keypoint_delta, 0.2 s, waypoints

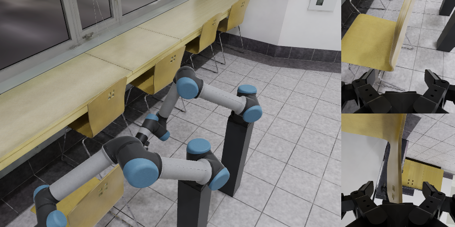R -233 1267 1184, -42 37 -83, 91 21 -36, 85. L -484 1243 709, 17 77 62, 94 7 -34, 85. Camera 1249, 0 62 78, 100 0 0

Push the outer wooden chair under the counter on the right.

R500499500496499503503502499 L541545494469502529447518455
